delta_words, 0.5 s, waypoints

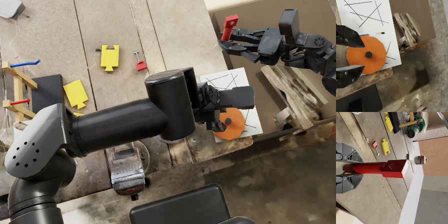R 162 730 403, -82 42 38, 42 0 91, 21. L 160 809 188, 45 89 -1, -3 1 -100, 39. Camera 890, 0 97 25, 100 0 0

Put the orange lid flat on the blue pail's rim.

R right 0 tipaway 0 close 21 L right 13 down 8 away 3 ccw 2 tipright 2 open 1
